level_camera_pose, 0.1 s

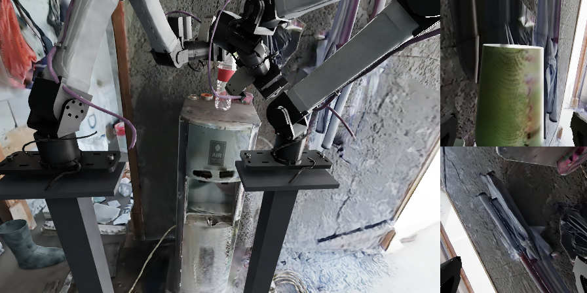R 134 119 650, 40 52 75, -56 -51 65, 89. L 18 52 874, 77 -11 63, 63 -2 -77, 89. Camera 286, 3 46 89, 100 -7 0
R533530413540552575444449565089 L505513468577489563563498423089

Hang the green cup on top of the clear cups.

R533530413540553575444449565090 L498507463575484565566501424090
